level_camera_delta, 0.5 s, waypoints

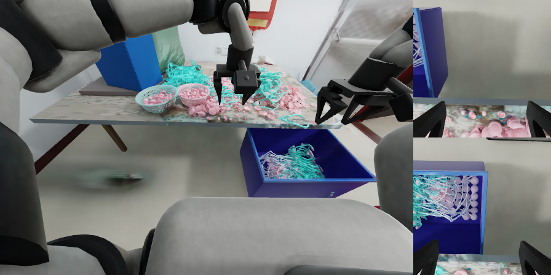R 331 193 256, 0 100 -1, -100 0 1, 68. L 78 188 339, 0 100 0, -100 0 0, 69. Base. Camera 452, 1 72 70, 100 -1 0

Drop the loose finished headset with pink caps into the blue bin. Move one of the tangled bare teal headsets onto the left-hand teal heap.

R500500500500499500502 L500500500500501500501 B524503500
